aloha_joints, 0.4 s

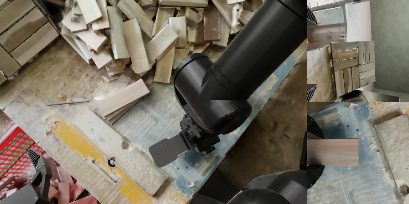R joints 39 -153 -44 -143 -128 46 -17, 222 -132 55, 1 0 -100, 97 -24 1, 47. L joints 2 8 9 -158 16 76 -4, 473 221 175, 95 -17 -25, -17 -99 0, 94. Camera 221 12 825, 18 -17 -97, -69 -73 0
[0.031, 0.147, 0.159, -2.752, 0.284, 1.326, -0.062, 1.00, 0.675, -2.664, -0.777, -2.495, -2.241, 0.795, -0.291, 0.50]

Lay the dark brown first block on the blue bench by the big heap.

[0.031, 0.147, 0.159, -2.752, 0.284, 1.326, -0.062, 1.00, 0.749, -2.687, -0.740, -2.487, -2.199, 0.747, -0.336, 0.03]
